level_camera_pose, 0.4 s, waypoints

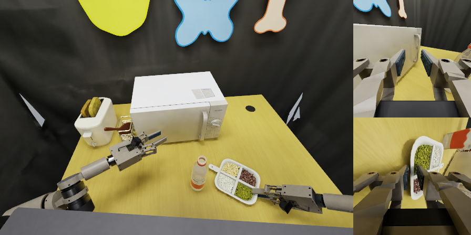R 313 647 212, -60 72 35, -62 -70 36, 16. L -71 474 365, 80 11 59, 60 0 -80, 31. Base. Head 3 45. Camera 673, -1 71 71, 100 2 0
R578662303440572535438430536016 L482618341580511559560500420031 B500500500 E500500

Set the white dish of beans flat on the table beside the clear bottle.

R581658301440572535438430536021 L482618341580511560560500420032
